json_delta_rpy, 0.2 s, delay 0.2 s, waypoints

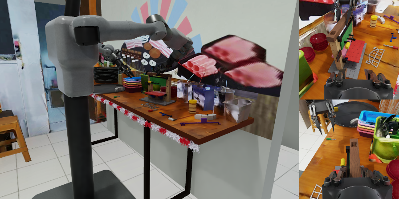R 624 56 210, -20 68 -71, 96 27 -1, 37. L 480 207 185, 40 -64 -65, -86 -51 -3, 49. Camera -308 -1114 399, 57 78 -25, 81 -58 1

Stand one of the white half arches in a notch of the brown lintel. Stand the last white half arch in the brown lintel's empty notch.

{"right": {"position": {"x": 4.7, "y": -9.2, "z": 5.1}, "rotation": {"roll": 0.1, "pitch": -0.4, "yaw": -0.6}, "grip": 0.42}, "left": {"position": {"x": -27.1, "y": 95.1, "z": -19.1}, "rotation": {"roll": 16.3, "pitch": -0.5, "yaw": -11.3}, "grip": 0.55}}
